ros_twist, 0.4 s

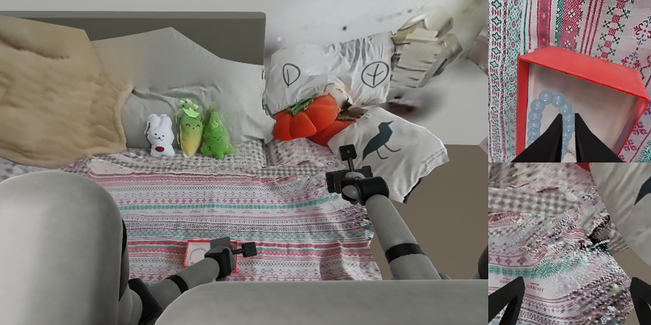R 591 -280 280, 74 -14 -66, 2 -98 22, 89. L 417 128 68, 39 1 -92, -91 -17 -38, 10. Base. Camera 65 58 901, 69 0 -72, -1 -100 0

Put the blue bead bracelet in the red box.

right_twist: {linear: {x: 0.000, y: 0.000, z: 0.000}, angular: {x: 0.00, y: 0.00, z: 0.00}}
right_gripper: {position: 0.089}
left_twist: {linear: {x: 0.002, y: 0.000, z: -0.013}, angular: {x: 0.00, y: 0.00, z: 0.01}}
left_gripper: {position: 0.021}
cmd_vel: {linear: {x: 0.000, y: 0.000}, angular: {z: 0.000}}
